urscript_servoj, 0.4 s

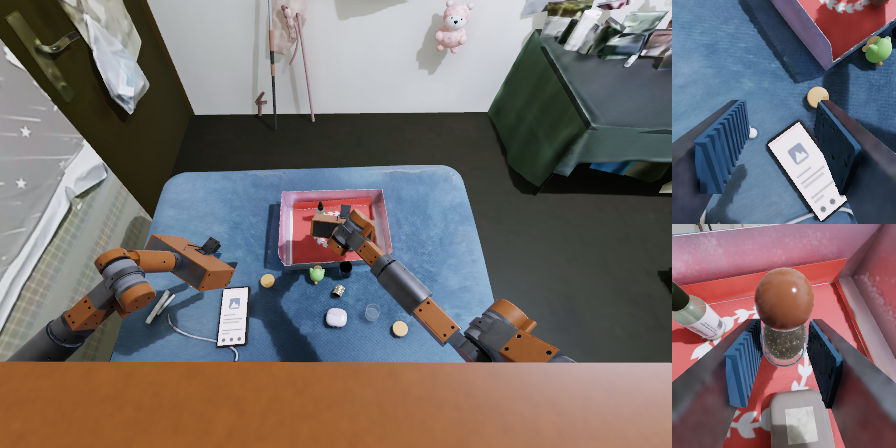R joints 130 -106 -128 -46 -23 58 58, 590 -32 70, 70 -9 -71, -13 -99 0, 29. L joints -87 -66 132 -128 -7 80 -18, 409 270 154, 43 -27 -86, -52 -86 0, 43. Torso joints 14. Base. Head 0 57. Camera 63 2 857, 54 -1 -84, 0 -100 1
servoj([2.2708, -1.8536, -2.2366, -0.8076, -0.4070, 1.0191, 1.0044]) # right
rq_move(170) # right
servoj([-1.5208, -1.1597, 2.2965, -2.2322, -0.1207, 1.3939, -0.3176]) # left
rq_move(132) # left
set_torso([0.014])
set_base([0.000, 0.000, 0.0000])
set_head([-0.0001, 0.9984])

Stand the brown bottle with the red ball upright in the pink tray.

servoj([2.2578, -1.8270, -2.3416, -0.6652, -0.5271, 0.7776, 1.1654]) # right
rq_move(255) # right
rq_move(131) # left
set_base([0.000, 0.000, -0.0003])
set_head([0.0000, 0.9968])
